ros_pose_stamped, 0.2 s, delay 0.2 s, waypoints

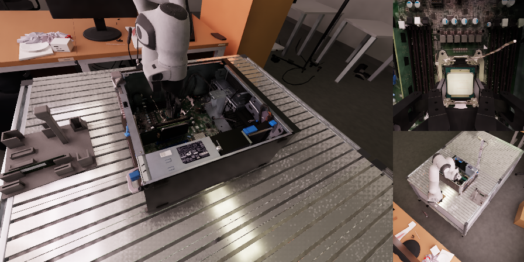R 265 221 130, 1 0 -100, -68 -74 -1, 42. Camera 709 443 585, -64 -16 -75, -37 92 12
pose: {position: {x: 0.2652, y: 0.2211, z: 0.1296}, orientation: {x: -0.932, y: 0.363, z: -0.004, w: 0.002}}
gripper: {position: 0.0420}

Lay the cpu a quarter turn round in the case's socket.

pose: {position: {x: 0.2652, y: 0.2211, z: 0.1296}, orientation: {x: -0.932, y: 0.363, z: 0.001, w: 0.005}}
gripper: {position: 0.0073}
